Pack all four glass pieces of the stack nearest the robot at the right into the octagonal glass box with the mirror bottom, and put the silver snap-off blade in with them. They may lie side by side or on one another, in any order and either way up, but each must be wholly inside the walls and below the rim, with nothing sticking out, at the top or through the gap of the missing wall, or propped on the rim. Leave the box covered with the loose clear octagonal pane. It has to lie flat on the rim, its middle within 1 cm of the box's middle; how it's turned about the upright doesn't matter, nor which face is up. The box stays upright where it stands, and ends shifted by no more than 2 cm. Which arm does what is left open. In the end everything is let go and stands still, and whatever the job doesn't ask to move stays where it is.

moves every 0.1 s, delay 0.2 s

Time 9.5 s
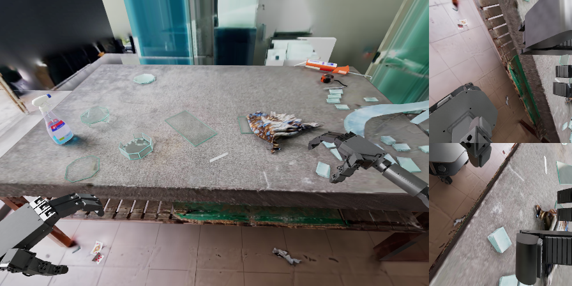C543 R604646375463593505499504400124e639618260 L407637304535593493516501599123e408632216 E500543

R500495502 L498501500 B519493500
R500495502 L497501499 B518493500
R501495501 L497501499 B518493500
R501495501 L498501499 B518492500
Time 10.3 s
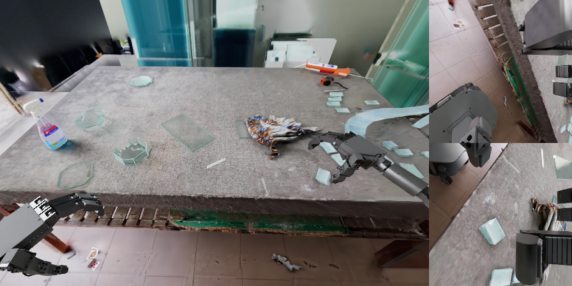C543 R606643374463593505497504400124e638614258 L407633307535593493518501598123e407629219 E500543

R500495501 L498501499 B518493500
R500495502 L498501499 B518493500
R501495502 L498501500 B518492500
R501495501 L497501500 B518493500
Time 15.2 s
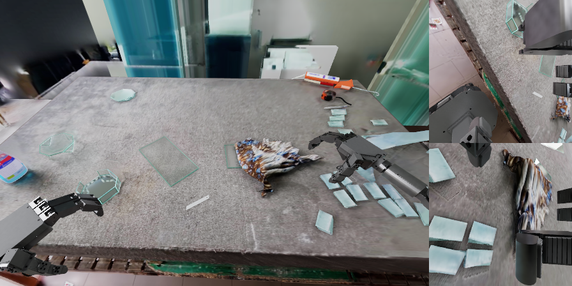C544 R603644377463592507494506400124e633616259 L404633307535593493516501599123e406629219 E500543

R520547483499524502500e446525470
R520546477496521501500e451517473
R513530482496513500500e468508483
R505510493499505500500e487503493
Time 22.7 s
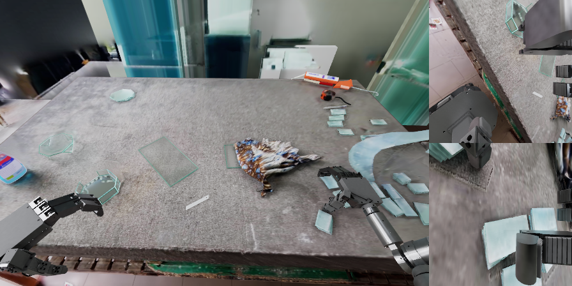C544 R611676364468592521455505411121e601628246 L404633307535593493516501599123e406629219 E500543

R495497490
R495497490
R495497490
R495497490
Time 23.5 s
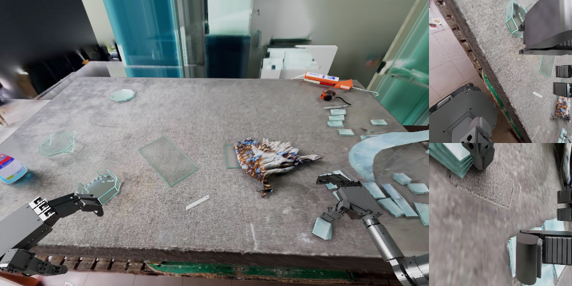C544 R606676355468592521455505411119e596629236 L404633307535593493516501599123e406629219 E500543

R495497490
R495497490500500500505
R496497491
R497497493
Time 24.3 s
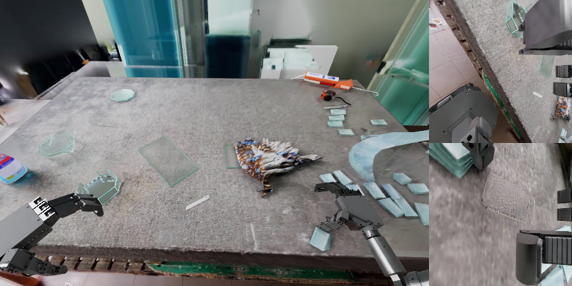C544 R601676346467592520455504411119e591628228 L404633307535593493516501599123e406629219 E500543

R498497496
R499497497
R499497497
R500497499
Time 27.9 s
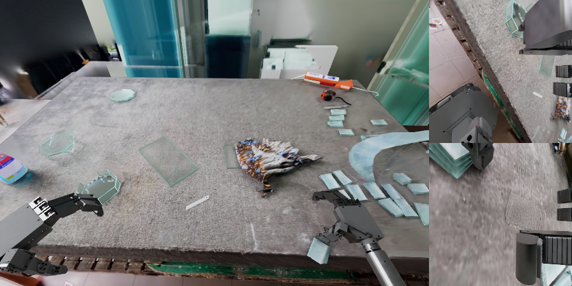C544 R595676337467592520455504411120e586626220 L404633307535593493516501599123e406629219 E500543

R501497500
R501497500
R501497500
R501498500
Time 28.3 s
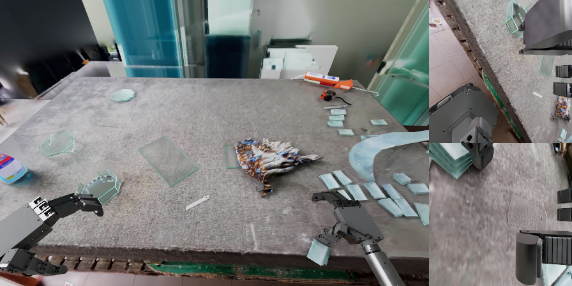C544 R595676336467592520455504411120e585625220 L404633307535593493516501599123e406629219 E500543

R500498500
R500497500
R500497500
R501497500
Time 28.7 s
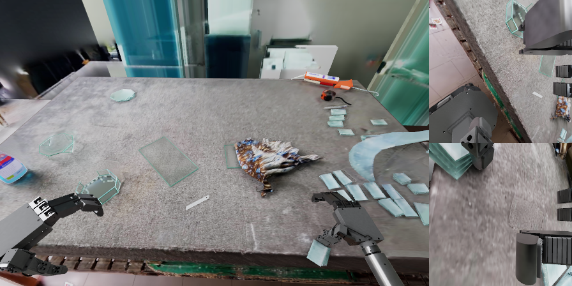C544 R594676335467592520455504411119e585625219 L404633307535593493516501599123e406629219 E500543

R501497501
R501497502
R502498502
R502498502
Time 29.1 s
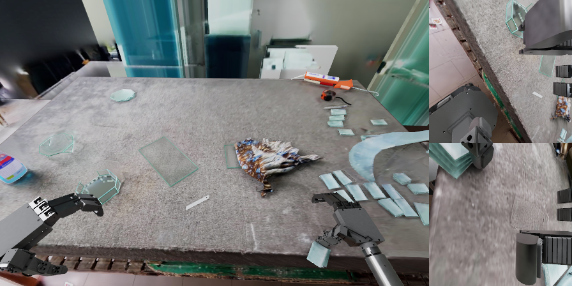C544 R594676335467592520455504411121e584625219 L404633307535593493516501599123e406629219 E500543

R502497503
R501497502
R502497502
R502497502
R503490504
R505482506
R503475502501500498500
R500472497502500496500
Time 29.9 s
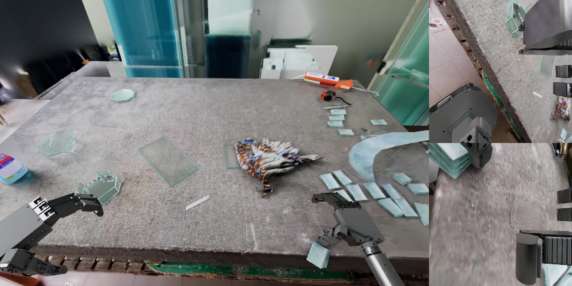C544 R595674335467592520455503411123e584625217 L404633307535593493516501599123e406629219 E500543

R497482493504501494490
R496492491504501493491
R494494489504501494506
R495493490505500493500
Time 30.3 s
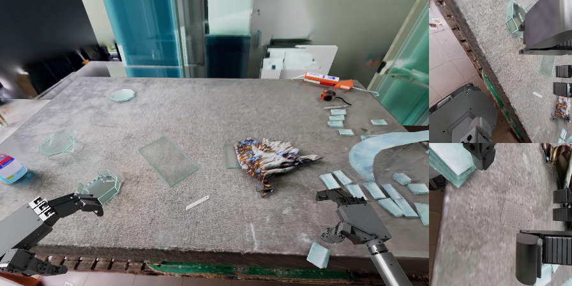C544 R593667332475594523455510411111e582622212 L404633307535593493516501599123e406629219 E500543

R494494490505500494493
R494495489505501494492
R495495489505501494500
R495495490504501494500
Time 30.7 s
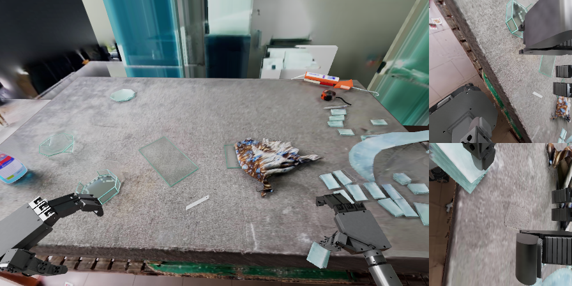C544 R591666327486595529456520413102e574619210 L404633307535593493516501599123e406629219 E500543

R496496493503500496500
R496496493504500496492e499496493
R496496491505501493492e498495491
R494496489504501494500
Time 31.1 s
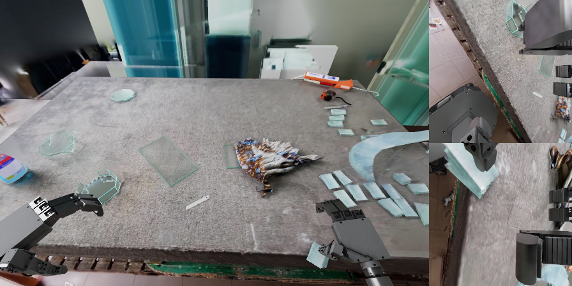C544 R589665322494594534457528414098e568616208 L404633307535593493516501599123e406629219 E500543

R494496489504500494500
R496496492504500495500
R497496493504501496493
R496496491504501494493e503496491
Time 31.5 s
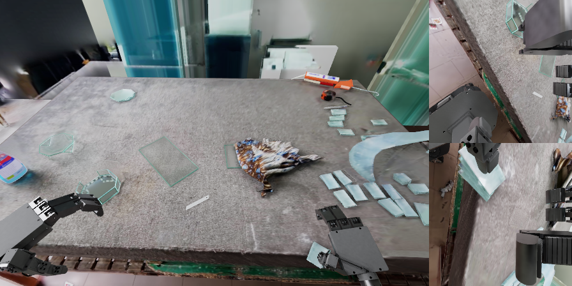C544 R586665317503592538460536416093e566613205 L404633307535593493516501599123e406629219 E500543

R495496489504500494500e505496488
R494496489505500494500
R496497493504500495500
R497501494504500496491
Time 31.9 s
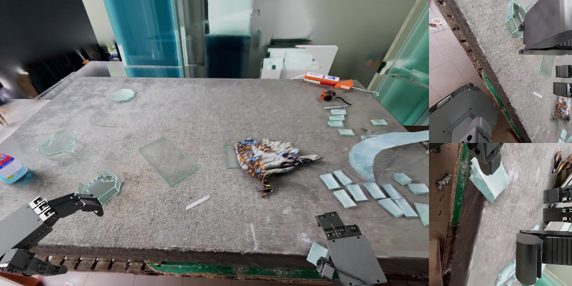C544 R584664313511590543463544418085e566612203 L404633307535593493516501599123e406629219 E500543

R497504492506501494490e511504497
R496505492506501495500e513506497
R497504493506500496500
R499503495504500496500
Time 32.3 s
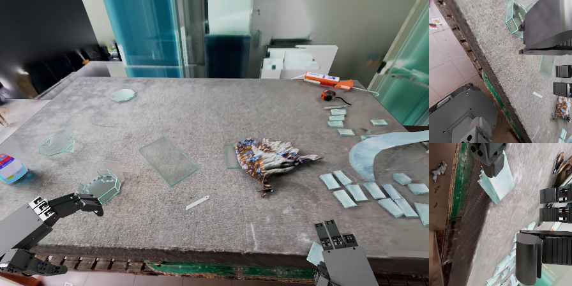C544 R582666309519586548466552421073e567612202 L404633307535593493516501599123e406629219 E500543

R500504498504500498488
R500505500504500499488
R501505501504500499500
R501505501503500499500e514508504
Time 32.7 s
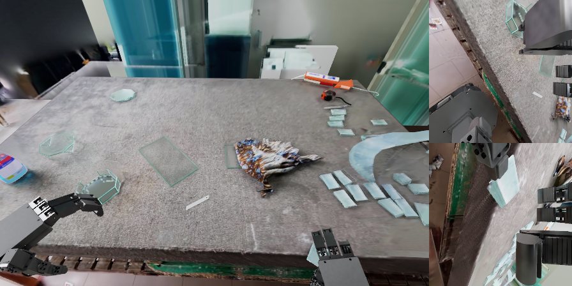C544 R580670306523582553468558425059e570614204 L404633307535593493516501599123e406629219 E500543

R501504501503500499500e514507503
R501504501
R502503501503500499500
R502502501503500499500
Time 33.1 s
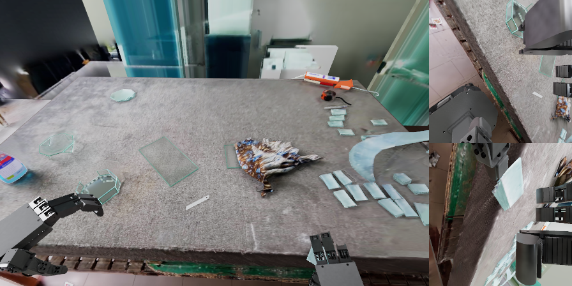C544 R580673306524580555469560426060e574617206 L404633307535593493516501599123e406629219 E500543

R502502502
R502501502502500499500
R502501501
R502501502502500500500
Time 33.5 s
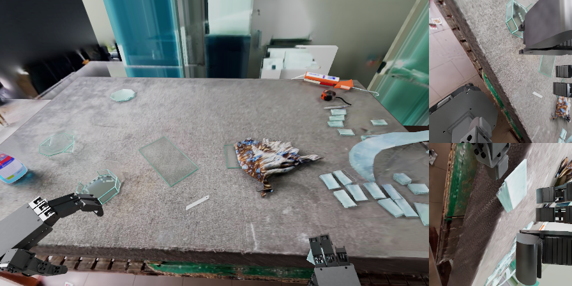C544 R580674305524578557470562428060e576619208 L404633307535593493516501599123e406629219 E500543

R502501502
R502500502502500499500
R502500502
R502500502
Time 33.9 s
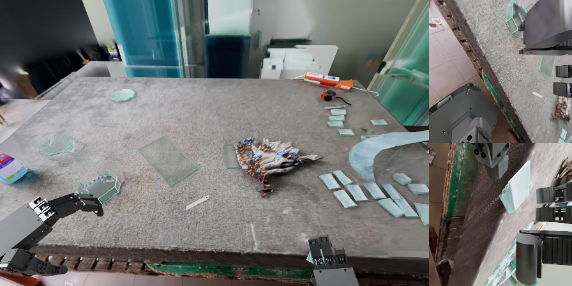C544 R580676305525578558470563428060e577620209 L404633307535593493516501599123e406629219 E500543

R502500502502500500500
R502500502
R502499502502500499500
R502500502
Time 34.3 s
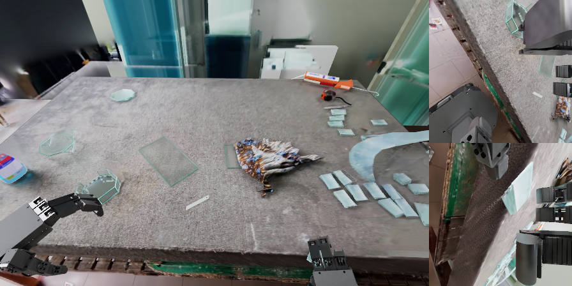C544 R579677304525577559471564429060e578621211 L404633307535593493516501599123e406629219 E500543

R502500502
R502500502502500500500
R502500502
R502499503
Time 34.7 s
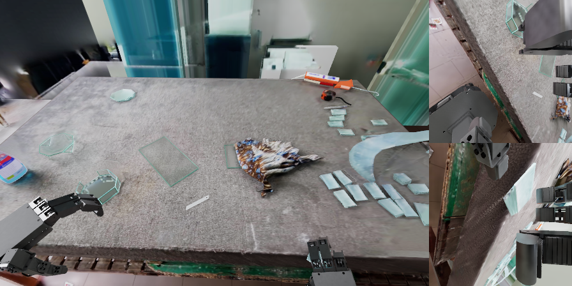C544 R579678304525576560471565430060e579622212 L404633307535593493516501599123e406629219 E500543

R502498502
R502498502
R503498503
R503498502
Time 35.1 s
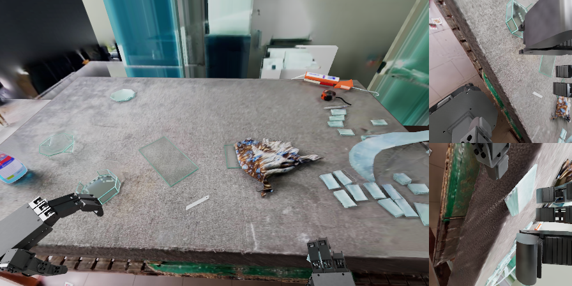C544 R579678304525576561471566430060e580623214 L404633307535593493516501599123e406629219 E500543

R502497502
R502497503
R502498503
R502498502
R503497502
R503497503
R502498503
R502498502
R502497502
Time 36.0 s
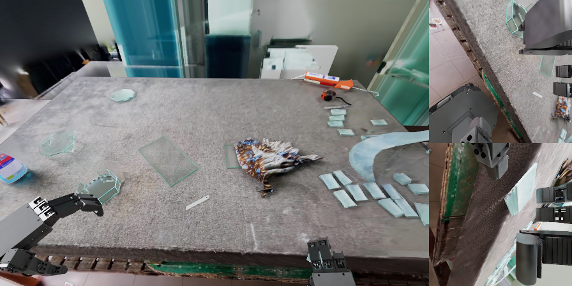C544 R579678304525575561471566430060e580623214 L404633307535593493516501599123e406629219 E500543

R502498503
R502498503
R502498502
R502497502
R503497503
R503498503
R502498502
R502497503
R502498503
R502498502
R502498502
R502498503
R502497503
R503497502
R503498502
R502498503
R502498503
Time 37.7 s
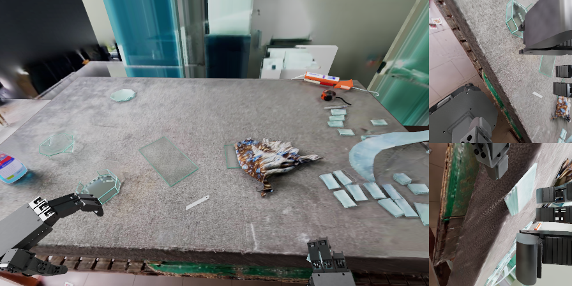C544 R579678304525575561471566430060e580623214 L404633307535593493516501599123e406629219 E500543

R502498502
R502497502
R506498507501500499495
R509499513501499499495
R509498513
R509498513501499500496
R510499514501499500495
R510498513
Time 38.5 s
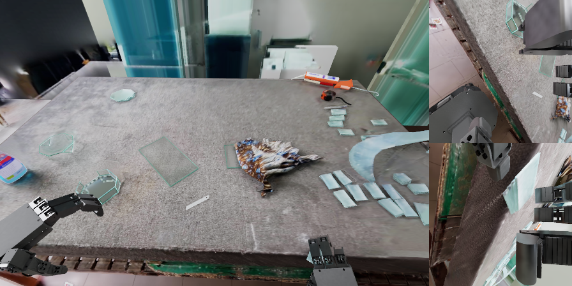C544 R581678307525575561472566430054e582624215 L404633307535593493516501599123e406629219 E500543

R506498508501500499490
R503499503501500499490
R502499502501500500495
R502499502501500500491
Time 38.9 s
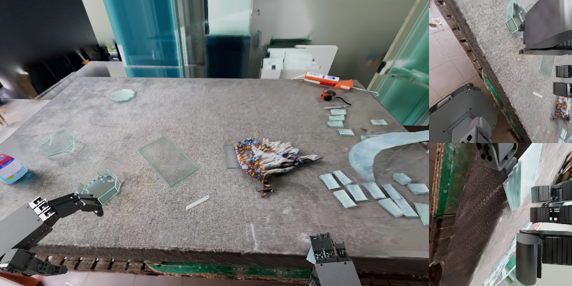C544 R584679311525575561473566430036e584625218 L404633307535593493516501599123e406629219 E500543

R502498502501500500495
R502499501501500500495
R502499501501500500496
R502500502
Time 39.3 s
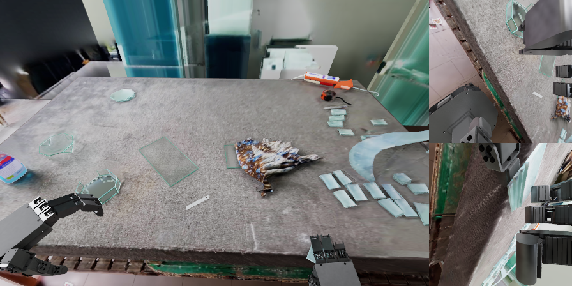C544 R584679311525574563473567431022e585625218 L404633307535593493516501599123e406629219 E500543

R502498502500500500496
R503496503
R504496503501500500493
R503496502
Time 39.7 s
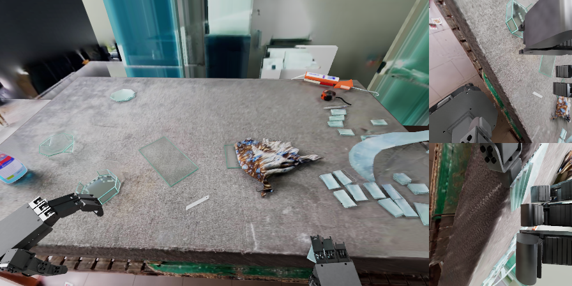C544 R584678311524574563473567431013e585625218 L404633307535593493516501599123e406629219 E500543

R502494502
R502491502
R502489502
R502487502
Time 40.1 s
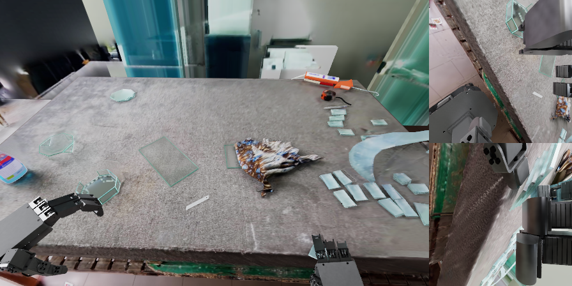C544 R585677311524574563473568431000e584624217 L404633307535593493516501599123e406629219 E500543

R502483504e486492489
R503479506e486492489
R503474510
R503470513
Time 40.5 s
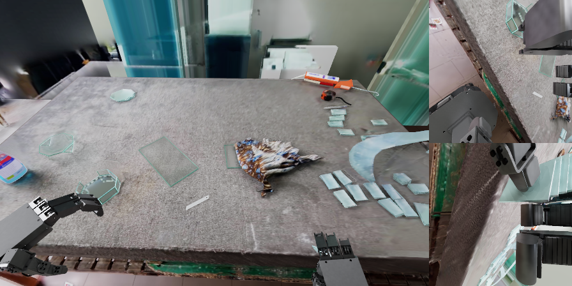C544 R585671312524575562473567431000e579621211 L404633307535593493516501599123e406629219 E500543

R493470515499499499500
R483473516499497499500
R484482513
R489489509500499500500
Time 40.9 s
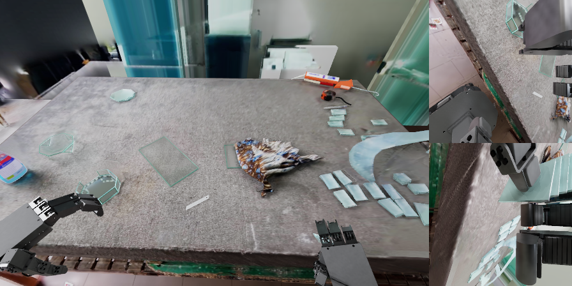C544 R582661316523575561474566429000e574618207 L404633307535593493516501599123e406629219 E500543

R490491507499498500500
R490491507e504500495
R490492507500499500500e505501496
R491492507500498501500
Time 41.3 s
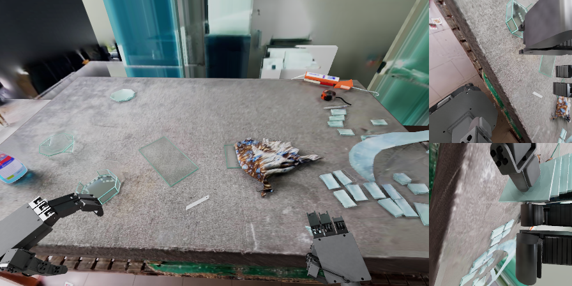C544 R576657320522576561476564427000e571616206 L404633307535593493516501599123e406629219 E500543

R493492506
R492492506500499499500
R491492507500498500500
R490492508e505502498
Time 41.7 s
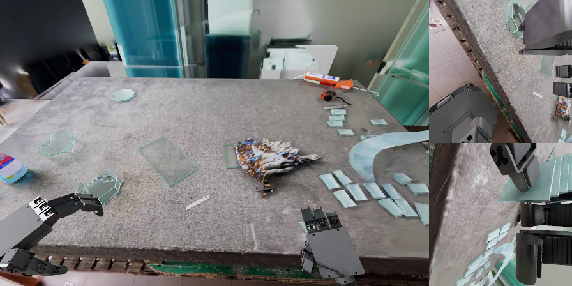C544 R572654322520577561477564427000e572616205 L404633307535593493516501599123e406629219 E500543

R490491508500499500500e506502498
R491491507499498500500
R491492507
R492493506
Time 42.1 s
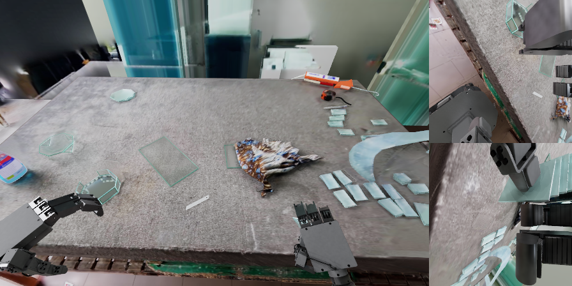C544 R568652324518578560478563425000e572616204 L404633307535593493516501599123e406629219 E500543

R492492506500498500500
R491491507e507503499
R490491507500498500500
R490492507
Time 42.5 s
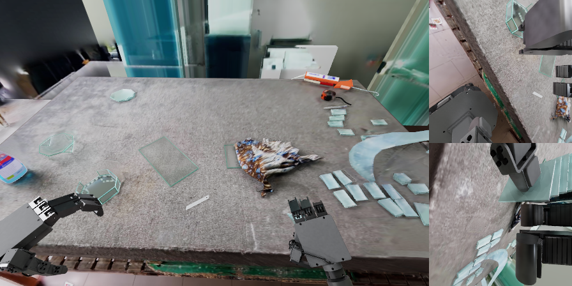C544 R563650327517579559480562424000e572616204 L404633307535593493516501599123e406629219 E500543

R491491507500499500500
R490491507500498500500
R492493506
R492493506
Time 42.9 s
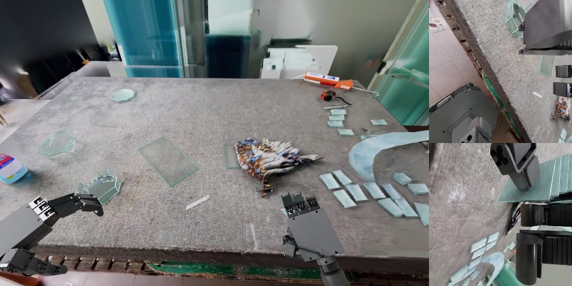C544 R558647329515580559482561423000e573617204 L404633307535593493516501599123e406629219 E500543

R491492507500499500500e507504502
R490491508500498500500e510506502
R490491507500498500500
R490491507500498500500
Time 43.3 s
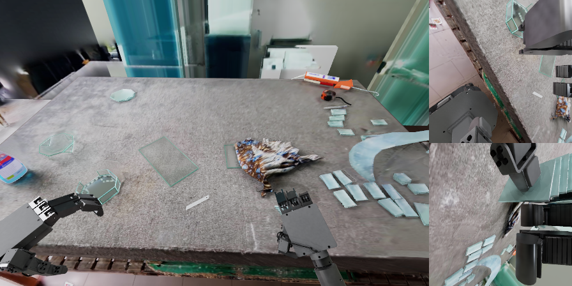C544 R554645331514580558483560422000e573618205 L404633307535593493516501599123e406629219 E500543

R490491507
R493492506500499500500
R493492506
R491492507500498500500
